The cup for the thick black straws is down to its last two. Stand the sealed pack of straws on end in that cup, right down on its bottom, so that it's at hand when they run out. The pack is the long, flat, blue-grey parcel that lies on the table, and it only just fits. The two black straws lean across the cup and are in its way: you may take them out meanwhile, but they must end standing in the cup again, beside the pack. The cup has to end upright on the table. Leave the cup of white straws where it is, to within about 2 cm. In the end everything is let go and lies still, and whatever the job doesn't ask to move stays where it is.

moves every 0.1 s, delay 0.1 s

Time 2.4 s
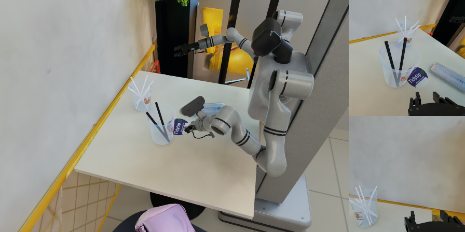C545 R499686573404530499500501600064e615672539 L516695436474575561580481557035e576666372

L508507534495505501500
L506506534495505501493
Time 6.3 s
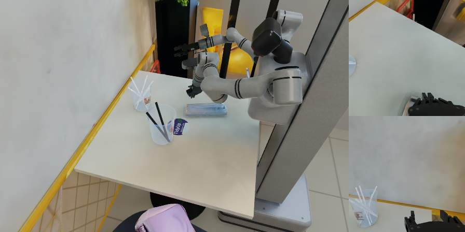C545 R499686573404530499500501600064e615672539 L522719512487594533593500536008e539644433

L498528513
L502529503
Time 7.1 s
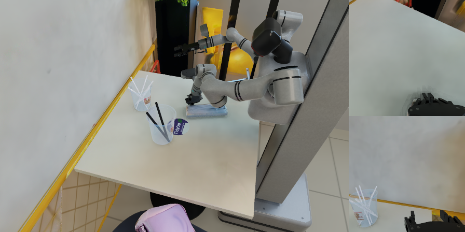C545 R499686573404530499500501600064e615672539 L522731507489594533595500531008e537646428

L498502472498502499500
L501500467498504498500
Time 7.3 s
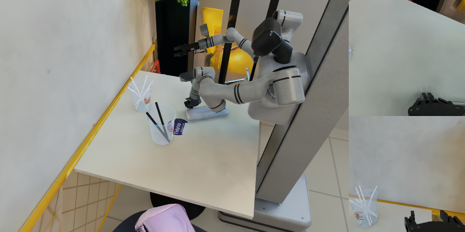C545 R499686573404530499500501600064e615672539 L521731501490594533595499530008e536646422

L499502470497502498500
L501502471497502499500
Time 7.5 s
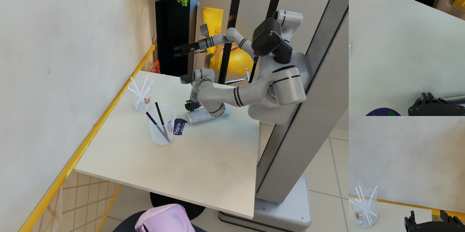C545 R499686573404530499500501600064e615672539 L521731495493595531596499527008e534647417

L507500469498505499500
L504502472498503499500
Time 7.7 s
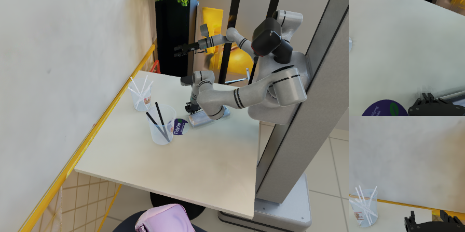C545 R499686573404530499500501600064e615672539 L523731490494595531597498524008e533647413

L506502473498502498500
L512501469498504498500
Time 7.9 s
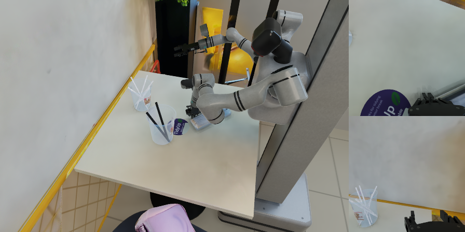C545 R499686573404530499500501600064e615672539 L524731484496595530598498522008e533647408

L508502473497503499500
L510502474497503499500
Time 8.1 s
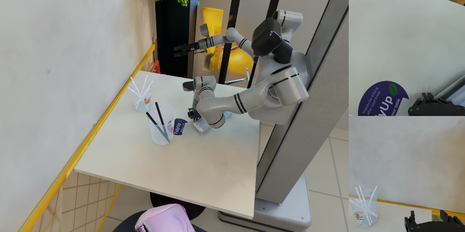C545 R499686573404530499500501600064e615672539 L526731479498596528598497519008e533647403

L517500472498504498500
L513502475498503498500
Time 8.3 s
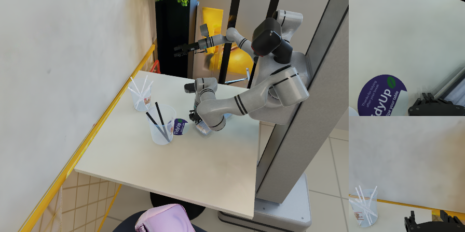C545 R499686573404530499500501600064e615672539 L529731474499596527599496516008e533646399

L514501477498503499500
L520500475498504499500
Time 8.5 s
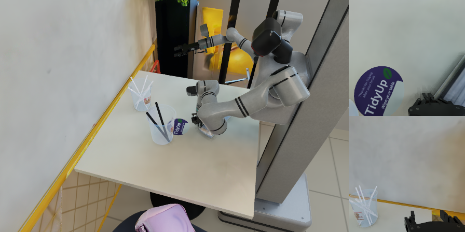C545 R499686573404530499500501600064e615672539 L532731469501596526599495513008e534646395

L516502479497503499500
L516502480497503499500
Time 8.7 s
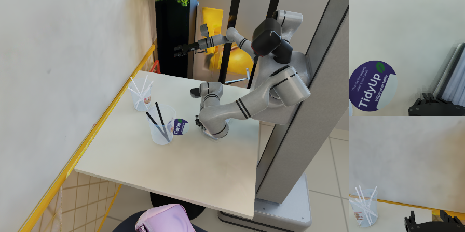C545 R499686573404530499500501600064e615672539 L536731465503597525599494510008e534646392

L524500479498504499500
L516501484498502499500
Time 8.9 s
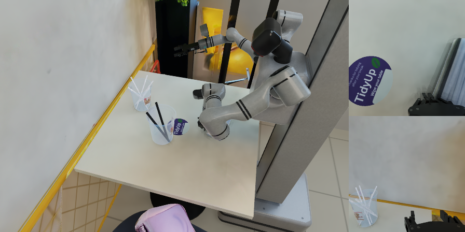C545 R499686573404530499500501600064e615672539 L540731461504597523600494508008e535646390

L513501488499502499500
L519500486499503499500
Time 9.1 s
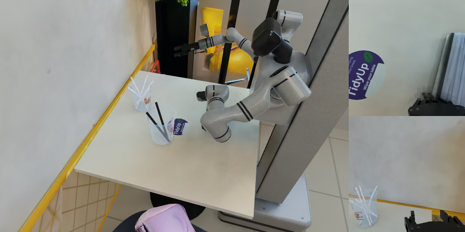C545 R499686573404530499500501600064e615672539 L544731458505597522600493506008e536647387

L513482493498502499500
L500463504
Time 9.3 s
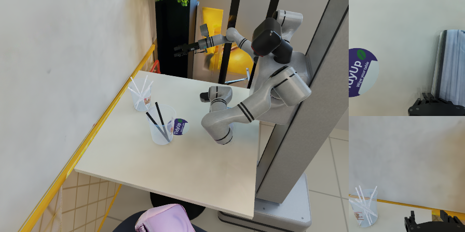C545 R499686573404530499500501600064e615672539 L548730456507597521600492504008e536646386

L498461520500502501512
L506470524499502500512e489494532
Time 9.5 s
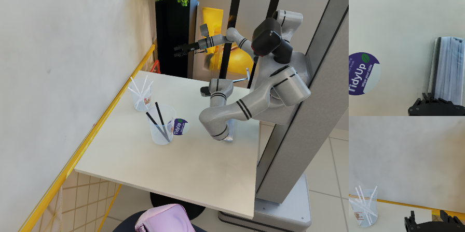C545 R499686573404530499500501600064e615672539 L548722458507598521600492505010e533643389

L513481530500503500517e494502538
L518491531499503499511
